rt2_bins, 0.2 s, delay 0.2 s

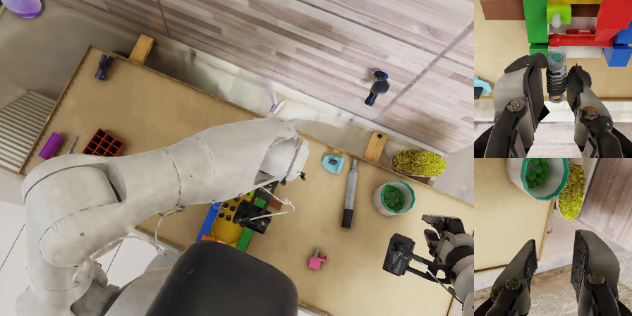R 388 -329 208, 50 26 -82, 79 25 56, 30. L 354 13 140, -2 1 -100, -2 100 1, 16. Camera 189 1 1060, 19 8 -98, 40 -91 0

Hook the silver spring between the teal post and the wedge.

0 128 128 128 128 128 128 191 128 129 124 128 128 128 255
